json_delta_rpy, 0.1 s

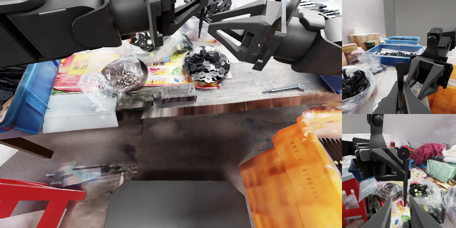R 477 -51 144, 33 94 1, 94 -33 0, 25. L 492 -18 175, 30 -95 1, -95 -30 0, 7. Base. Camera 216 26 292, 50 1 -87, 1 -100 0

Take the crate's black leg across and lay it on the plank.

{"right": {"position": {"x": 2.2, "y": 3.5, "z": -0.3}, "rotation": {"roll": -0.1, "pitch": 0.0, "yaw": -0.1}, "grip": 0.26}, "left": {"grip": 0.02}}
